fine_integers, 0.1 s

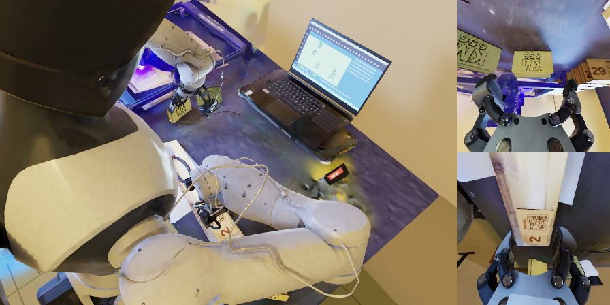R 219 -62 43, 0 1 -100, 99 -13 0, 79. L 392 378 92, -7 40 -91, -98 -20 -1, 120. Camera 6 -379 915, 37 46 -81, 78 -63 0
21944,-6180,4300,-23538,-20715,-59,7872,39158,37775,9187,-21919,17938,4575,12020

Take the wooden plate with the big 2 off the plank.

22054,-6869,4105,-23541,-20727,-56,7760,39165,37768,9186,-21917,17932,4568,12020
